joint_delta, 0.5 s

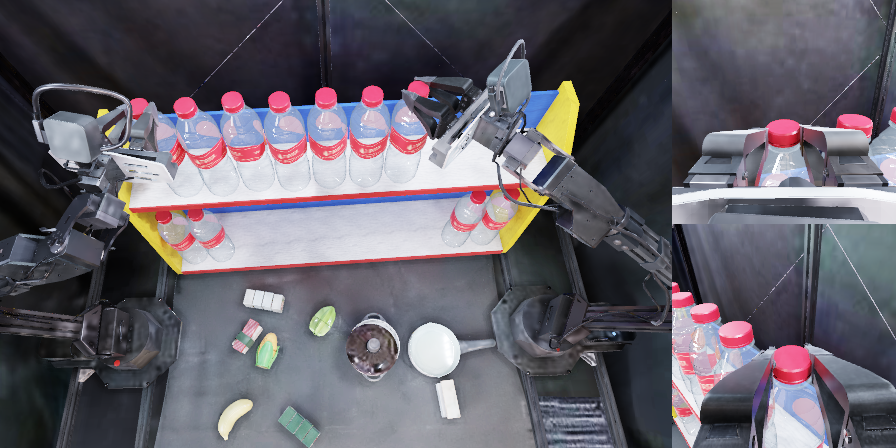R joints -30 -25 0 -33 27 30, 250 -125 558, 69 73 0, 73 -69 0, 19. L joints 5 -30 5 83 77 -62, 234 264 555, 99 -17 -1, -17 -99 -2, 23. Camera -169 -8 1038, 41 0 -91, -3 -100 -1

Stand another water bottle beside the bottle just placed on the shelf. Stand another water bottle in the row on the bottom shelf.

R501502454527522468481 L499507459502499526477
